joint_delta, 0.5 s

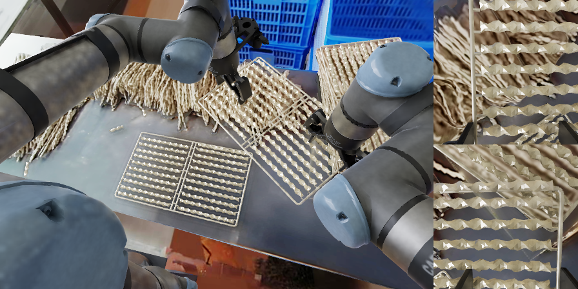R joints -44 -78 -127 -61 90 84, 371 -122 157, 6 5 -100, -63 -77 -8, 88. L joints -92 -97 -108 -64 84 37, 508 128 159, 2 -10 -100, -63 -78 6, 88. Camera 73 0 757, 41 20 -89, 22 -97 -11

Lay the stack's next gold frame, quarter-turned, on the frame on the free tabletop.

R528491509507502490499 L534543455498494496500
